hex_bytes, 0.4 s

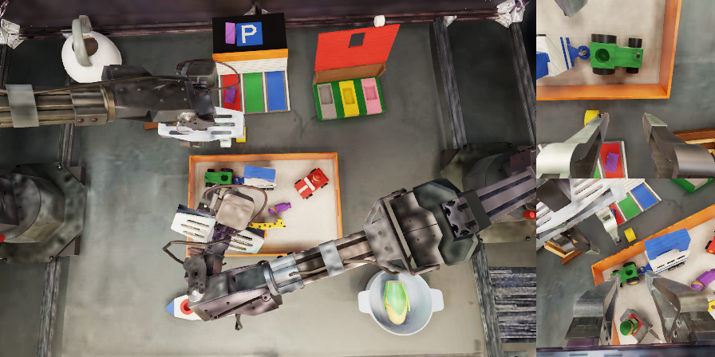R -88 626 117, 4 56 82, 92 30 -26, 33. L -126 670 227, 3 100 8, -100 3 1, 38. Camera 725, -2 98 22, 100 2 0

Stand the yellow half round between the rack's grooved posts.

7FA8007FE80080080077C78D73482D7B88637E4636
